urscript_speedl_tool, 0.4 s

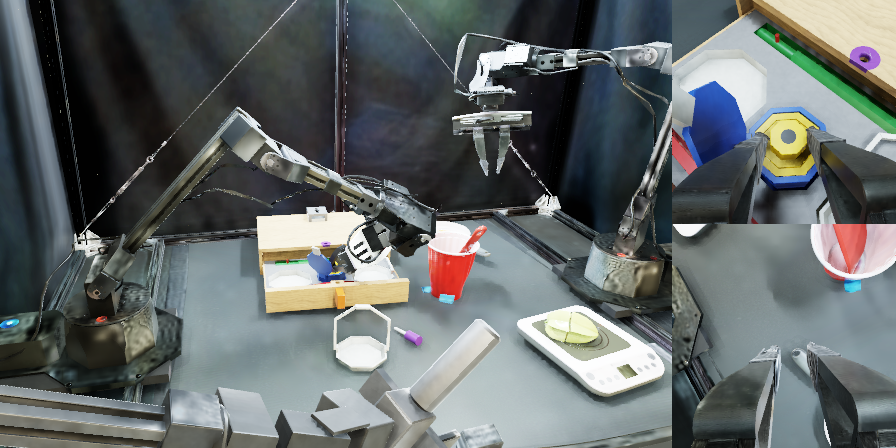R 315 299 997, -1 85 -53, -96 13 23, 15. L 1 468 909, -71 53 47, 56 1 83, 22. Camera 525, 0 39 92, 100 -1 0

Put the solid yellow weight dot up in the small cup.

speedl(in_tool([0.000, 0.000, 0.000, 0.00, 0.00, 0.00]), a=5) # right
rq_move(193) # right
speedl(in_tool([-0.001, 0.000, 0.002, -0.01, 0.01, 0.00]), a=5) # left
rq_move(201) # left
